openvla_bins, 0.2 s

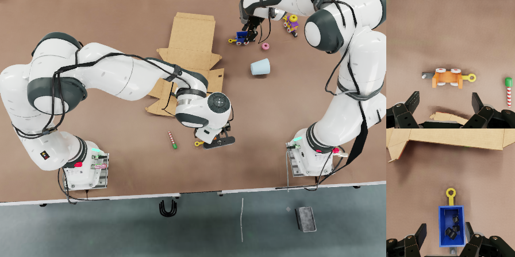R 272 -491 1283, -24 33 91, -6 -94 32, 69. L 80 28 1072, 1 30 95, -98 19 -5, 89. Camera 1139, -1 -31 -95

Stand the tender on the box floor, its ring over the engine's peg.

128 128 129 128 128 128 200 128 128 128 128 128 128 255
